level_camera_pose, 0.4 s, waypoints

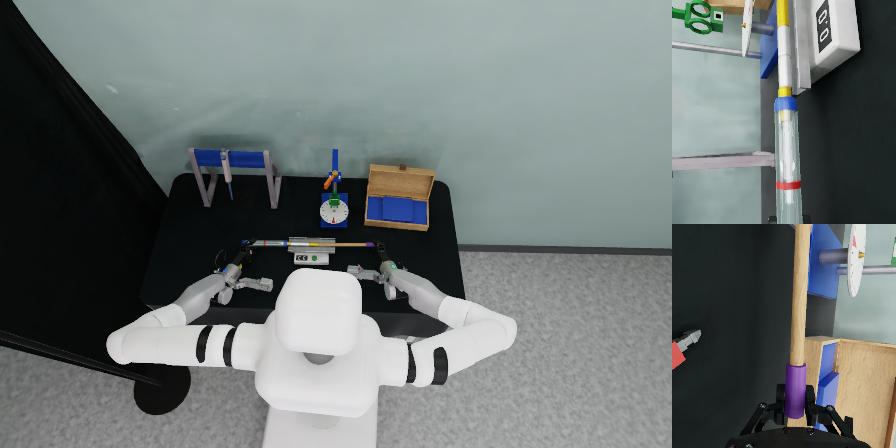R 165 1275 632, -22 47 86, -3 -88 47, 18. L -299 1281 637, 35 29 89, -1 95 -31, 24. Camera 1333, 1 87 49, 100 -1 0
R541819408478547586497412547018 L425820409535529589499595469024

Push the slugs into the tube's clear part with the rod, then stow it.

R537818408478547586498412547005 L425820409535529589499595469005
